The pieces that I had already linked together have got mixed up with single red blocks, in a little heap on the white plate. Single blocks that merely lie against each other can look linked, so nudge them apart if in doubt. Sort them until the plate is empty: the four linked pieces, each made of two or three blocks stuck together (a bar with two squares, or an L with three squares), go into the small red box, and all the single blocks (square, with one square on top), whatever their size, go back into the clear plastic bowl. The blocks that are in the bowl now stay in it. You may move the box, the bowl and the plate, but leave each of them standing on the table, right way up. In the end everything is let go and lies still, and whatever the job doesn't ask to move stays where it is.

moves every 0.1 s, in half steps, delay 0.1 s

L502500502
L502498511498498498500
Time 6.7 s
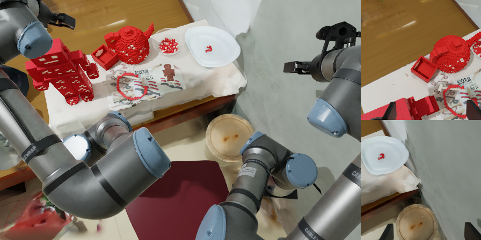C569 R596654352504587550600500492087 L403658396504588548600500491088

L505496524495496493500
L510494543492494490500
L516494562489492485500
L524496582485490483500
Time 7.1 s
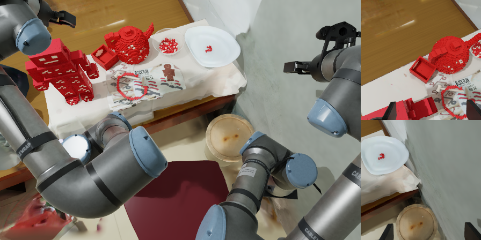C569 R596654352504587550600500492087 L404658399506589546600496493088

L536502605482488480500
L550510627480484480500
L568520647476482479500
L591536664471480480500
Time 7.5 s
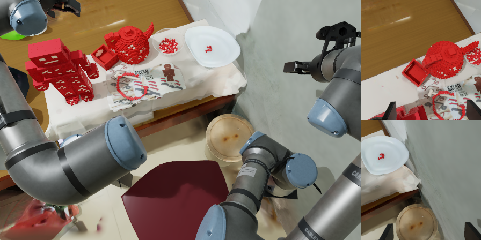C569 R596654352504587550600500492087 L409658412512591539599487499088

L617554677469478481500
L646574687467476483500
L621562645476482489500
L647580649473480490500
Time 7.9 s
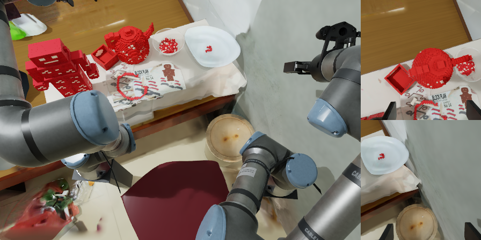C569 R596654352504587550600500492087 L422664432516594529597480510088

L674600646473480494500
L646584616478484496500
L680608618476482499500
L713630615475480501500
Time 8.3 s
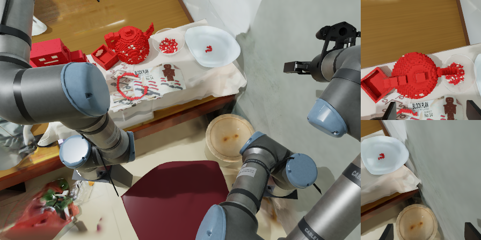C569 R596654352504587550600500492087 L440675448517596520596479520088

L678608589481484502500
L713634584479480504500
L742656572478480506500
L697630553485484505500
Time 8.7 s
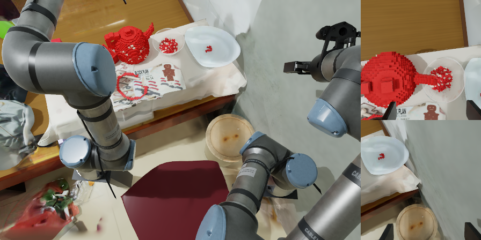C569 R596654352504587550600500492087 L464689459515598512594482529088

L727652540484482507500
L669614524489486506500
L698638512488484508500
L723660499487484512500
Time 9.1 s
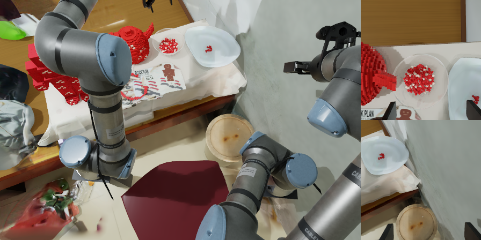C569 R596654352504587550600500492087 L489706464512599507592487536088

L683632495490486510500
L702650480490486510500
L705658464492486511500
L662628468494488509500
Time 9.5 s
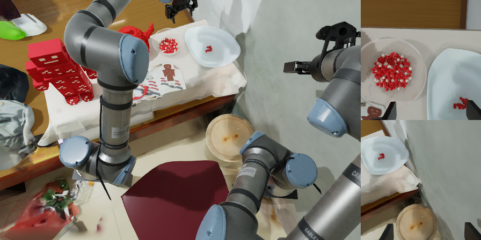C569 R596654352504587550600500492087 L513723463507600503590492542088

L666634456494488509500
L657632450496488509500
L650628445496488509500
L633614448496490509500
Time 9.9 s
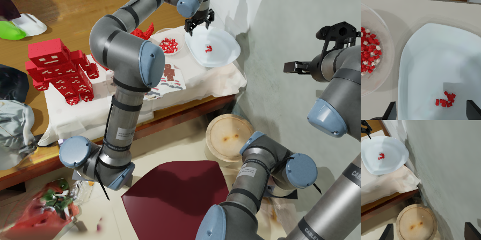C569 R596654352504587550600500492087 L532739458503600501588497547088

L601588457498492508500
L565560470499496504500
L538536483
L520520492
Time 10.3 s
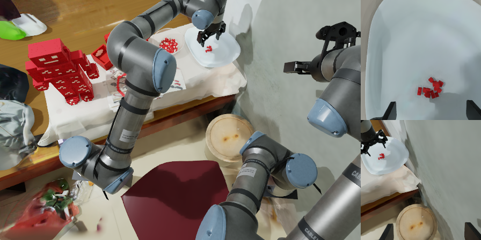C569 R596654352504587550600500492087 L544749453500600500587500550088

L511510496
L506506499
L504504501
hold
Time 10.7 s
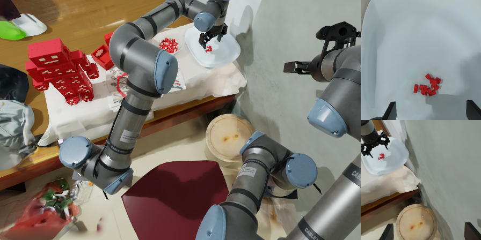C569 R596654352504587550600500492087 L545750452500600500587500550088

hold
hold
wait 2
L493502505500488502460
L490506508500476502460
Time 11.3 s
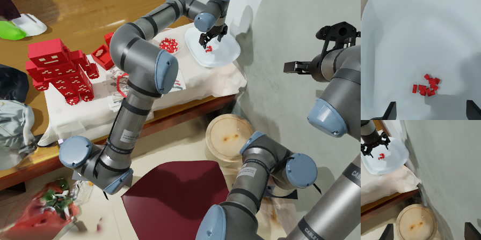C569 R596654352504587550600500492087 L545750452500600500587500550088

L487508512500468500460
L485510513500464500490
L485510515500462500460
L485512513500464500466
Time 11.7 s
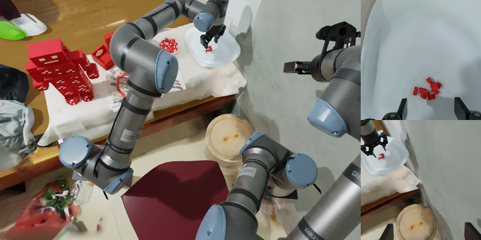C569 R596654352504587550600500492087 L544751454500600500579500561048

L487512512498466500480
L487512512498470500481
L487510512498472500484
L490508510500474500494
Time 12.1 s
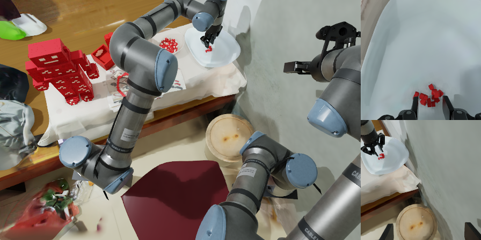C569 R596654352504587550600500492087 L542752455500600500570500571029

L490506508500476500500
L492506509500478500500
L492506509500480500500
L493506507500484500500
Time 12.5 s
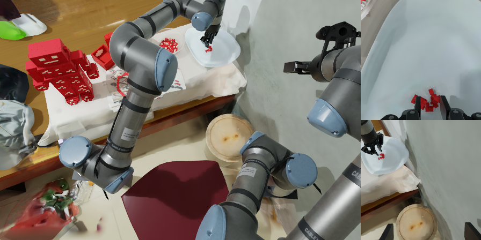C569 R596654352504587550600500492087 L542753456500600500563500578028

L493504507500486500500
L494504507500486500500
L494504507500486500500
L494504507500486500500
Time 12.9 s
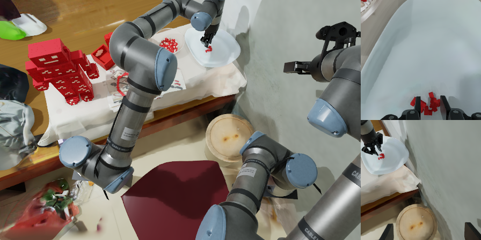C569 R596654352504587550600500492087 L541754457500600500558500581028

L493504507500486500500
L493504507500486500500
L493504507500486500500
L493504505500486500500
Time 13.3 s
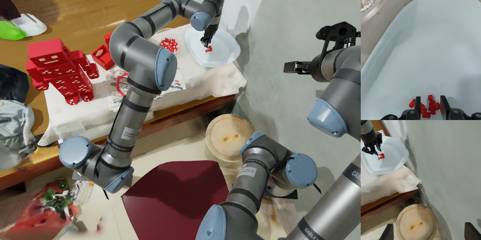C569 R596654352504587550600500492087 L540754458500600500554500584028

L493504505500486500500
L495504505500488500500
L495504503500492500500
L495504503
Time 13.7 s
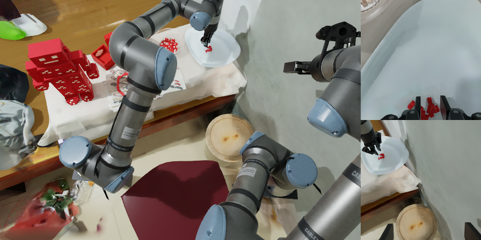C569 R596654352504587550600500492087 L540754458500600500549500587028

L498502502
hold
hold
hold
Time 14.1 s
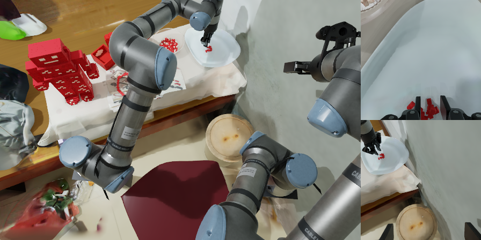C569 R596654352504587550600500492087 L540754459500600500548500588028

L498502500500498500486
L498504500500500500486
L498506500500500500486
L500508500
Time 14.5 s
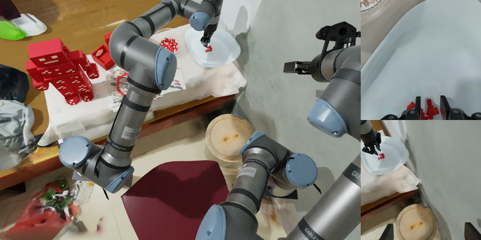C569 R596654352504587550600500492087 L539755459500600500548500588022

L500508500500500500493
L500510500
L500508500
L500508500
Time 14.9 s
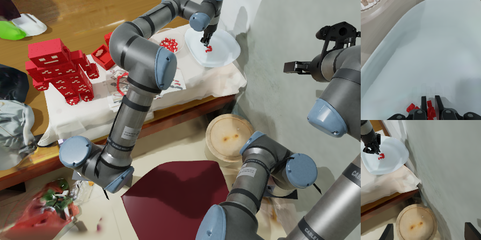C569 R596654352504587550600500492087 L539756459500600500548500588014

L500506500
L500508498
L500508498
L500508498
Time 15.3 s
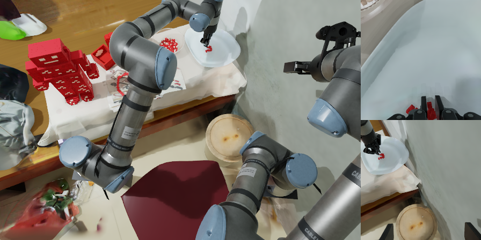C569 R596654352504587550600500492087 L539756459500600500548500588015

L500508500
L500506500
L500506500
L500506500
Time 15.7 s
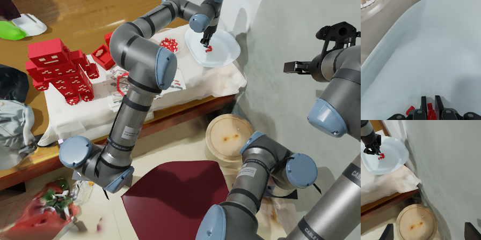C569 R596654352504587550600500492087 L539757459500600500548500588015

L500508500
L500508498
L500508498
L502510498
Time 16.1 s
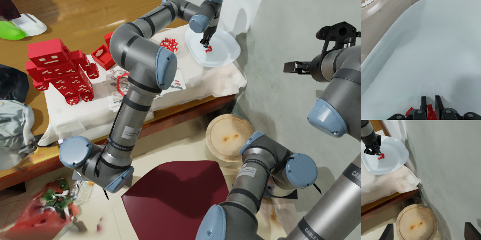C569 R596654352504587550600500492087 L539758459500600500548500588015

L502508500
L502506500
hold
hold
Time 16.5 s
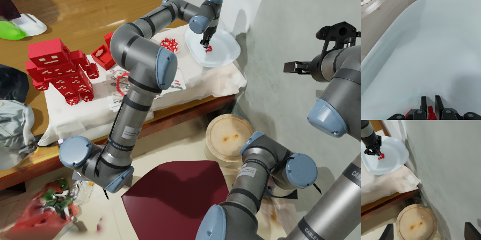C569 R596654352504587550600500492087 L539759459500600500548500588015

hold
hold
hold
L500498500500500500486
L500498498500500500486
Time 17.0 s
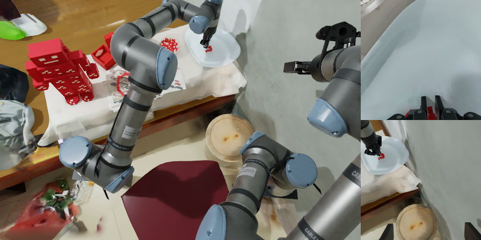C569 R596654352504587550600500492087 L539759459500600500548500588015

L500498498500500500486
hold
L500500498500500500492
L500500500500500500495
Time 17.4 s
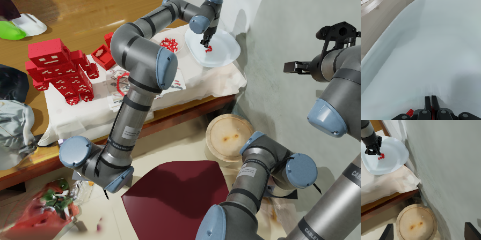C569 R596654352504587550600500492087 L540759459500600500548500588005

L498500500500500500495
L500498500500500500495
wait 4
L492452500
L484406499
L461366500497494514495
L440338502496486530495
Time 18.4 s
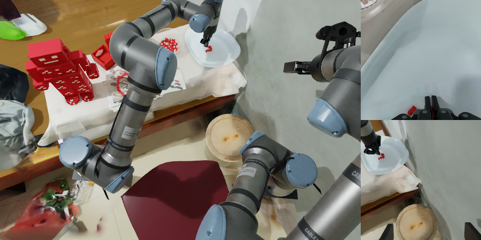C569 R596654352504587550600500492087 L538753458499600500548501588005

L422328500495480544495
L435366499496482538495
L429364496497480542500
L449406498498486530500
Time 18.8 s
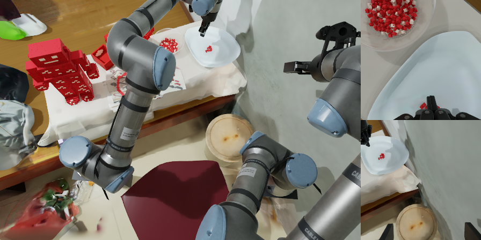C569 R596654352504587550600500492087 L530734458484599497540509591000

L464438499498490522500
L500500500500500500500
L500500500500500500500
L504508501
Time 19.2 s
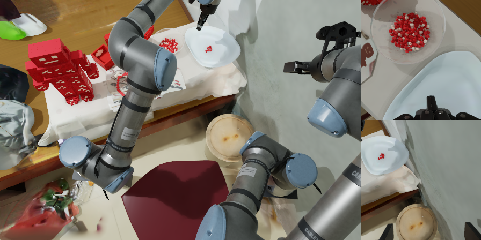C569 R596654352504587550600500492087 L527728458477597496536512592000

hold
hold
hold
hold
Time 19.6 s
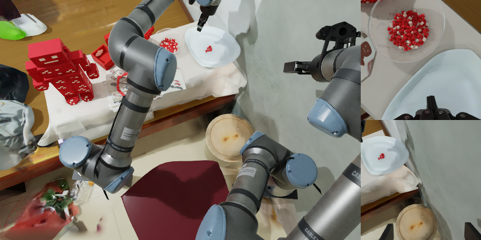C569 R596654352504587550600500492087 L527728458477597496537512592000

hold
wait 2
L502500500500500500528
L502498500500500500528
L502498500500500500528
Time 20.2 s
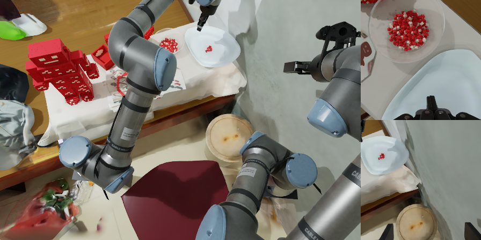C569 R596654352504587550600500492087 L527728458477597496537512592000

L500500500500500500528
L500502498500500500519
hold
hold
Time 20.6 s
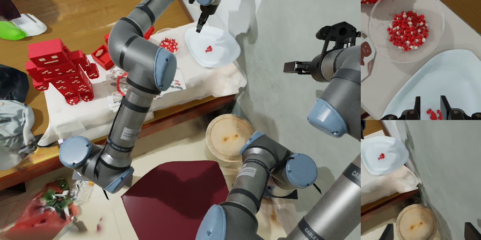C569 R596654352504587550600500492087 L527728458478597496537512592029

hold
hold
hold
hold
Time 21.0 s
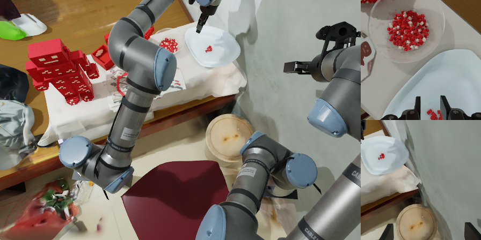C569 R596654352504587550600500492087 L527728458478597496537512592028

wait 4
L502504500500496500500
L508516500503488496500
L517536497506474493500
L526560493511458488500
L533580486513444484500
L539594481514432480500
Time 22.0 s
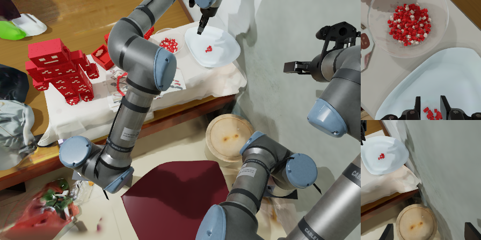C569 R596654352504587550600500492087 L529733458481598497526508596028

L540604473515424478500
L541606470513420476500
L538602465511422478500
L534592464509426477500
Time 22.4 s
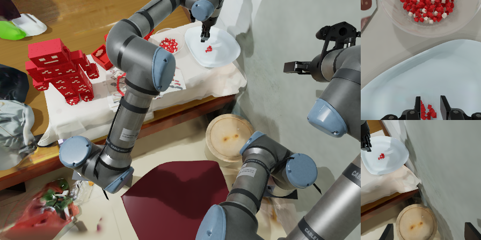C569 R596654352504587550600500492087 L534745455491600499495501600028

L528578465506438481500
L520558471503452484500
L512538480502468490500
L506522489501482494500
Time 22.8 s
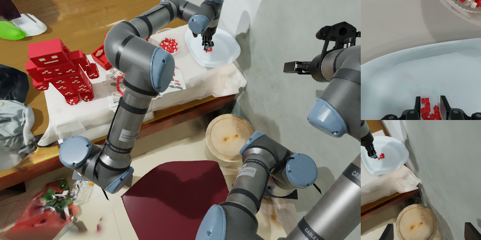C569 R596654352504587550600500492087 L537754451499600500471500596028

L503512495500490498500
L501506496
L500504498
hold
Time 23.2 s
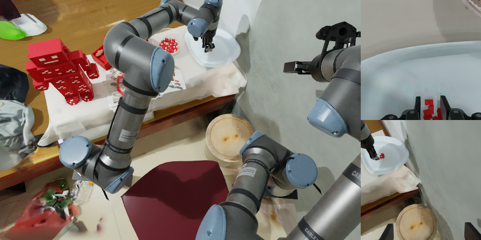C569 R596654352504587550600500492087 L538755450500600500466500594028

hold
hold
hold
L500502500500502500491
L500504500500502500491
